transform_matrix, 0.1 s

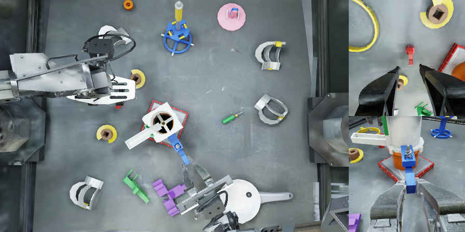R -87 -28 73, 84 49 -25, 51 -86 0, 13. L 76 168 85, -1 1 -100, 0 -100 -1, 27. Camera -4 6 721, 6 0 -100, 0 -100 0
right matrix: 0.217 0.505 0.835 -0.087 0.124 -0.863 0.490 -0.028 0.968 -0.003 -0.250 0.073; gripper: 0.013
left matrix: 1.000 0.002 -0.006 0.076 0.002 -1.000 0.012 0.168 -0.006 -0.012 -1.000 0.085; gripper: 0.027

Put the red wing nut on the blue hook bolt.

right matrix: 0.224 0.516 0.827 -0.092 0.101 -0.856 0.506 -0.027 0.969 -0.030 -0.244 0.085; gripper: 0.000
left matrix: 1.000 -0.005 0.002 0.074 -0.005 -1.000 0.003 0.165 0.002 -0.003 -1.000 0.076; gripper: 0.026
